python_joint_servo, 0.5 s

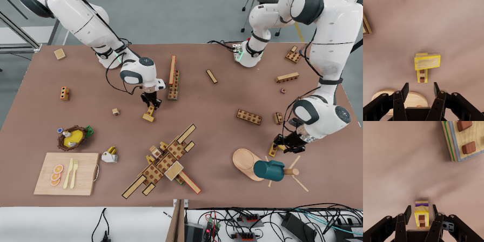R joints 8 26 34 -132 -59 149 -64, 396 -186 32, 23 -10 -97, 41 91 0, 53. L joints 0 33 6 -107 -23 150 -125, 688 579 77, 22 -14 -97, 52 85 -1, 60. Camera 827 28 939, -34 -2 -94, 0 100 -2
right.servo_j([0.133, 0.452, 0.586, -2.307, -1.038, 2.593, -1.123])
right.gripper.move(0.053)
left.servo_j([-0.002, 0.578, 0.098, -1.863, -0.403, 2.615, -2.184])
left.gripper.move(0.060)

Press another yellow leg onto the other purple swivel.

right.servo_j([0.116, 0.415, 0.611, -2.322, -0.997, 2.581, -1.153])
right.gripper.move(0.052)
